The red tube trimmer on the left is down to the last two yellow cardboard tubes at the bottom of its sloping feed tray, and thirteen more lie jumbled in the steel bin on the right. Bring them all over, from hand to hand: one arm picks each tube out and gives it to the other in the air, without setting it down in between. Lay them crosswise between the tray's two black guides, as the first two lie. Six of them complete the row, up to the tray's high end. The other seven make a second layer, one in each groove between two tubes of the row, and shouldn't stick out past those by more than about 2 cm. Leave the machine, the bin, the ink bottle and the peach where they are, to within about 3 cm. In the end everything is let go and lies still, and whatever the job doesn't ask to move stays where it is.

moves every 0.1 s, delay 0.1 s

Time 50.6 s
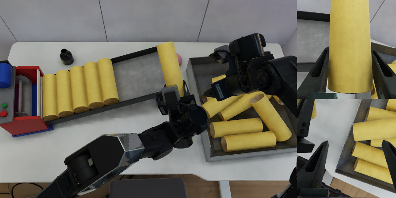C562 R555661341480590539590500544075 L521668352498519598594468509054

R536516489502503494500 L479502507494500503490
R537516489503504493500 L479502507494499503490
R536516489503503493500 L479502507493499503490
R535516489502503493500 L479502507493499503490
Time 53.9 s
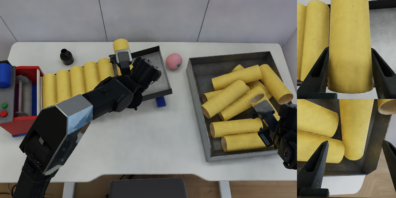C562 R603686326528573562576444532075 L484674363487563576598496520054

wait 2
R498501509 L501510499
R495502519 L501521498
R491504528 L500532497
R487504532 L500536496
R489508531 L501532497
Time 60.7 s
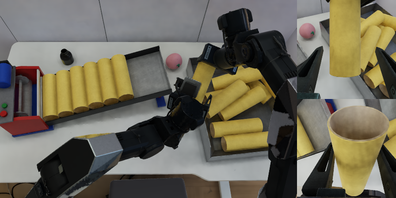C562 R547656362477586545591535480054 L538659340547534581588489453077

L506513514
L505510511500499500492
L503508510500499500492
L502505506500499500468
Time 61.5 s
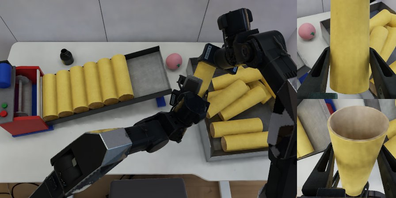C562 R547656363478586546592535479054 L540664345546534582589490455054

L501502501500500499488
R499500499499500500523 L501501501
R499500499499500500523
R503494496500501499515 L497510506
R505487492 L494517512
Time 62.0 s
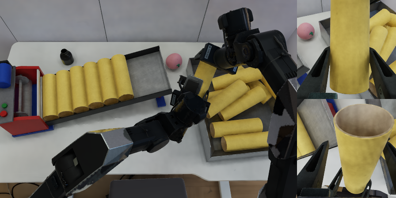C562 R547656362477586545591535479075 L541664345547533582588489454054

R507480487 L484520517498498501490
R510477485501501499500 L474521520496496502490
R516493488500505496500 L469511519494493500490
R521509492499509493500 L467503518493491499490
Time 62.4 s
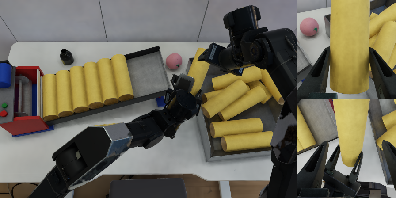C562 R548650357478586545591535478075 L535672351544537581589489457054

R523522494497512492500 L466497516493491499490
R521526497497512491500 L465496515493491499490
R519526498498512491500 L464498515493491500490
R517525498498512491500 L465497514493491500490
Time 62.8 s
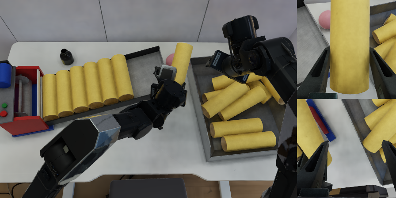C562 R556657356494589545590525464075 L523673356536545582593483468054

R515525498497511491500 L466497514492491499490
R513526499497511491500 L467496513492491499490
R510526499497511491500 L470497512493491499490
R508525499497510490500 L475494511494491499490
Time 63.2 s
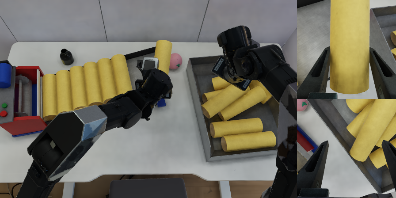C562 R564666356512590543583514447075 L510674361526554580596480482054

R505519499497509490500 L480494509493491499490
R503516499497509491500 L483494508493491499490
R502514499497510491500 L486496507493491499490
R502511500497510491500 L488497506493491499490
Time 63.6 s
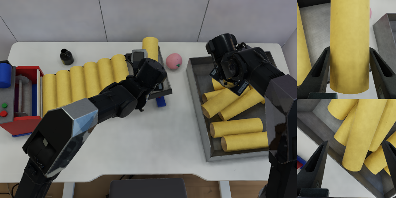C562 R567673355529588537574503433075 L503672363518562577597477495054

R500509500497509491500 L490500504493491500490
R500507500497509490500 L491500504493491500490
R499506500497509490500 L492498504493492499490
R499507501497509491500 L491498505493491499490
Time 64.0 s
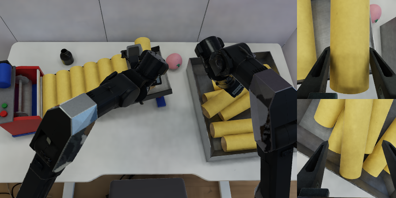C562 R570676355545585528562493422075 L500672364511569571597476509054

R499507501498506493500 L491498505495493499490
R499507501499503495500 L493499505497496500490
R498503501499501497500 L495499503
R497500501 L497499502
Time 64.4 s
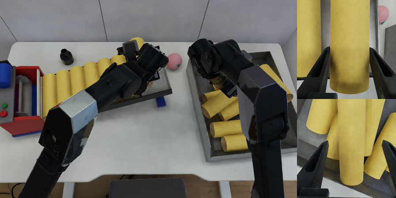C562 R571679355553582521553487416075 L497671365506574567595476518054

R497500501 L498499501
R497500500 L497499500
R497500500 L497500500
R498500500 L497500500
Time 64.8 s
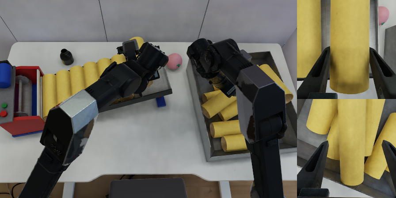C562 R570679355554582521553486417075 L497671365506574567595476518054

hold
hold
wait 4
R501511499 L499509499
R502522498 L498518499
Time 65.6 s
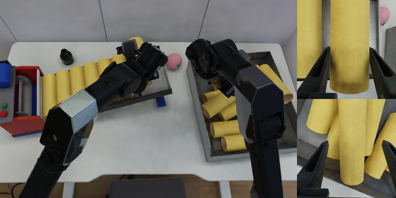C562 R570680355554581522554487417075 L497673366506574567595475519054

R505531497 L498524498499500500490
R507534497 L499524498498500500490
R509529498 L502522499
R511525498 L504521500
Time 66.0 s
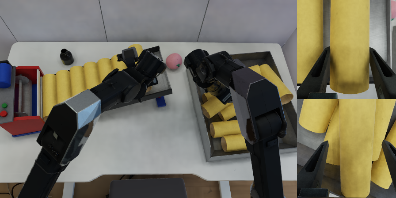C562 R570691355554581522555486417075 L496680365506575566595476519054

R510518499 L505518500
R511514499 L504517499
R511508500500502500466 L503509499500500500514
R510504500500502499466 L503503498500500500508
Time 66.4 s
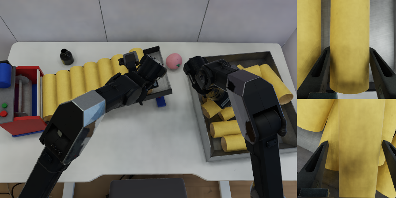C562 R571698354554581523556486418062 L497687366505575566595476520057

R509501501501502500480 L503500498
R508500502501502500489 L503500498
R508500502500502500489 L500491496
R508500501500502500489 L499482493
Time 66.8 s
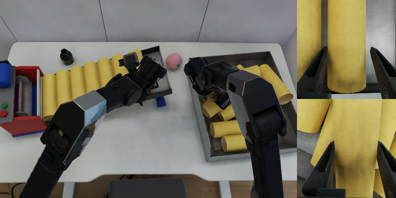C562 R571698354554581523556486418053 L497687365505576565595476520062

R507495500 L498471489
R505489500 L498461487502501498500
R503487500 L500464488502502498500
R499476502501500501490 L510461485502503495516
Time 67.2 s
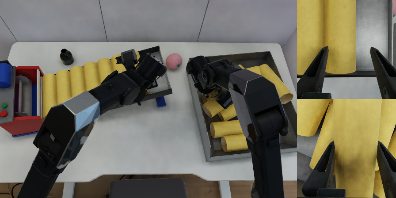C562 R573696354555581521554485417053 L495675361506575566595475519062

R496465502502499502490 L521457482501505493516
R488458504504495505490 L530458480502507491509
R480458505505492507490 L532460482503508490500
R474462505506490508490 L530471482502507491500
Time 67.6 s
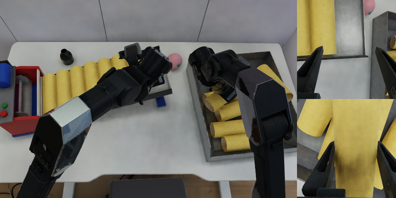C562 R571685355552582524557488419053 L503663356517573566593467513077

R470466505505490508490 L528479483502506491500
R473476502503492506490 L520488488501505494500
R473479502504491506490 L521490488502505493500
R471478502504489507490 L525492486502506492500
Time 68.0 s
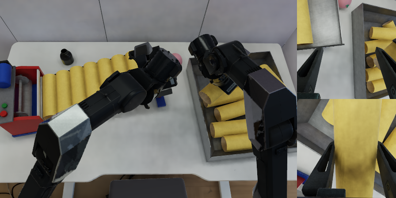C562 R564674357540586533567498425053 L514655351530568567589455505077

R469477502506488509490 L526494483502508491500
R471479502506488509490 L523497485502508491500
R476483501506488509490 L517499489501507491500
R479487499505488509490 L515498491501507491500
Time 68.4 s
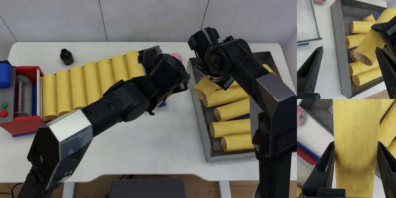C562 R556668359526587542575509435053 L523653346544562565584445495077

R486491497503492505490 L508499495501504495500
R489492498503493505490 L507500495501504495500
R487493499504490507490 L510499494502506493500
R491493499503493505490 L506500496501504495500
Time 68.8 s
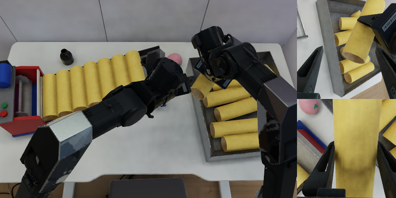C562 R551665359513587548581518445053 L527653345555555563577437488077

R494493498503494505490 L504501496501504495500
R493494500504491507490 L506499496502506492500
R495492499505491509490 L505500496502507492500
R497492500505492509490 L503501497501506492500
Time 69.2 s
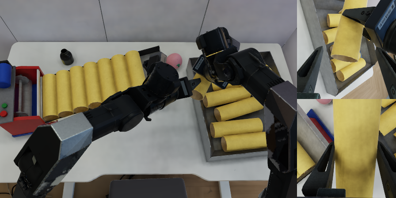C562 R547664359499585552586528456053 L530653343565548559569430481077

R497493500503494506490 L503501498501504494500
R497493500502496504490 L504502498501503496500
R497494500502498503490 L502501498
R500495500
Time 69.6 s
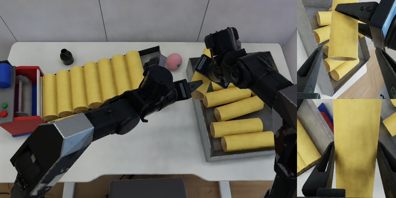C562 R546662359488583554586536464053 L532653342571542556562426476077

R500496499
R500497500
R500497500
R500497500
R500497500
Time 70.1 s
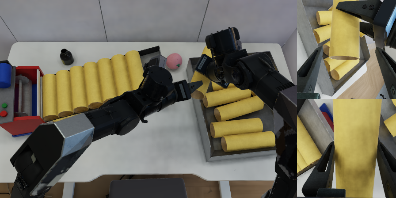C562 R546662359487583555586537465053 L532653341572542556562425476077

R500498500
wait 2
L504503503501500501500
L507506505502500502500
L510508506504501504500
L511512506505502506500
